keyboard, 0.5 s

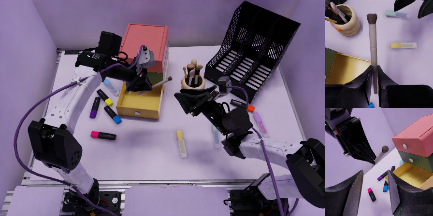R 46 663 471, -67 -34 66, 46 50 73, 41. L -61 682 514, 84 52 11, 13 -1 -99, 9. Camera 942, -2 85 53, 100 3 0

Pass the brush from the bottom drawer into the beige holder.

R> a8 r8 w6 L> d12 r21 s10 i1 e2 l3 x9
